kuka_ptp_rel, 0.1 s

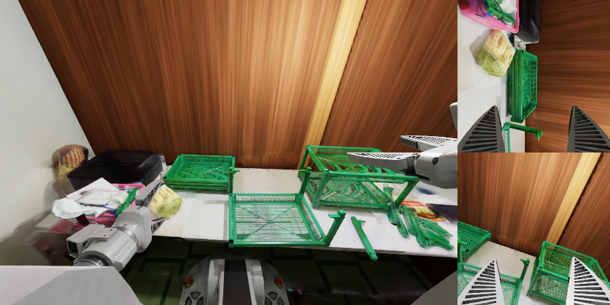R joints -129 -37 108 -168 125 -72 -27, 100 -336 478, 93 -1 -37, 11 -95 30, 119. L joints 152 -16 -12 -163 -98 21 24, 119 245 279, 94 -3 -34, 34 0 94, 119. Base. Camera -235 24 659, 87 1 -50, 1 -100 0

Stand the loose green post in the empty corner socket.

SET_base({forward 4.8, left 1.6, turn_left 0.12})
